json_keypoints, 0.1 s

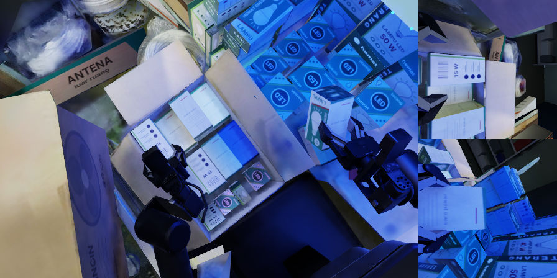R 315 -195 307, 88 -12 -46, -28 -91 -30, 65. L 497 221 160, 64 4 -77, 6 -100 0, 83. Camera 386 133 1175, 8 -5 -100, -55 -83 0
{"right": {"points": [209.3, -180.6, 362.2, 326.6, -156.2, 319.4, 303.0, -233.6, 294.4]}, "left": {"points": [419.6, 216.6, 252.2, 499.7, 169.8, 160.2, 493.5, 272.5, 160.1]}}

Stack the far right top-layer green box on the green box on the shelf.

{"right": {"points": [195.9, -189.5, 347.3, 301.5, -168.6, 280.8, 278.6, -244.7, 269.1]}, "left": {"points": [419.9, 216.3, 252.2, 500.0, 169.3, 160.2, 493.6, 272.9, 160.3]}}
